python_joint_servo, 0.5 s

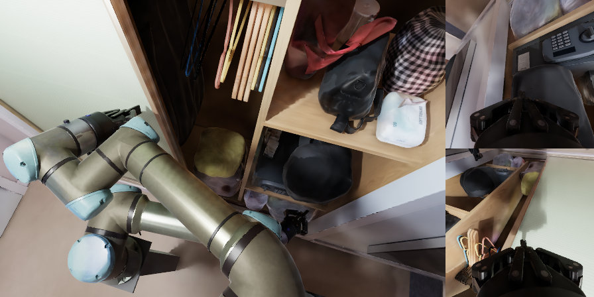R joints 154 -63 76 -118 -144 48, 386 304 1337, 79 -21 -58, 0 94 -34, 0. L joints 5 2 87 -240 -44 -22, 378 -315 774, 77 -54 -34, 57 82 0, 0. Camera 82 -30 2010, 36 11 -93, 28 -96 0
right.servo_j([2.690, -1.093, 1.326, -2.064, -2.509, 0.834])
right.gripper.move(0.000)
left.servo_j([0.081, 0.029, 1.518, -4.180, -0.770, -0.379])
left.gripper.move(0.000)

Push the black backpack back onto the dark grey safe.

left.servo_j([0.158, 0.053, 1.454, -4.177, -0.837, -0.328])
